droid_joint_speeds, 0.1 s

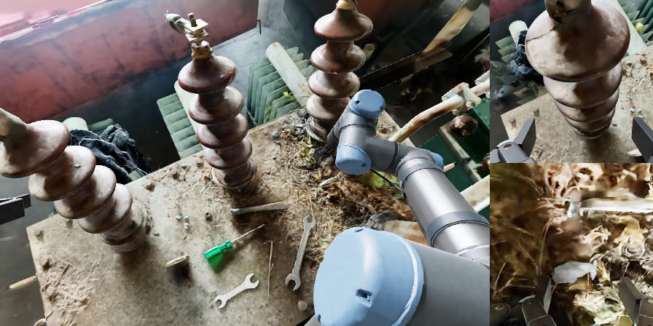R joints 70 -64 102 -128 -90 -224, 608 -354 46, 0 0 -100, -39 92 0, 65. L joints 73 -126 111 -102 -80 -16, 374 345 433, 49 2 -87, 1 -100 -2, 87. Camera 250 -44 857, 39 -3 -92, -4 -100 2

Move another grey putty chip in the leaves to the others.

[0.03, -0.02, 0.02, 0.00, 0.00, 0.03, 0.25, 0.00, 0.00, 0.00, 0.00, 0.00, 0.00, 0.00]
